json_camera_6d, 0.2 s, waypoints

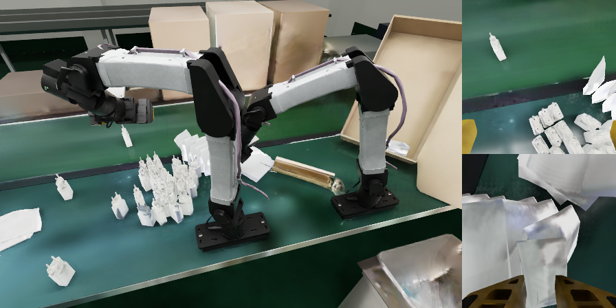R -11 19 776, -32 53 78, 73 67 -15, 19. L -284 -104 665, -4 4 100, 100 -5 4, 94. Camera 613, 0 -76 -65
{"right": {"position": [-0.011, 0.019, 0.776], "rotation": [0.602, -0.522, 0.604, 0.730, 0.667, -0.151], "gripper": 0.019}, "left": {"position": [-0.284, -0.104, 0.665], "rotation": [-0.053, -0.998, 0.040, 0.998, -0.052, 0.043], "gripper": 0.094}}

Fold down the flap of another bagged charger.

{"right": {"position": [-0.011, 0.013, 0.775], "rotation": [0.602, -0.522, 0.604, 0.715, 0.689, -0.118], "gripper": 0.027}, "left": {"position": [-0.284, -0.105, 0.665], "rotation": [-0.056, -0.997, 0.047, 0.998, -0.054, 0.037], "gripper": 0.094}}
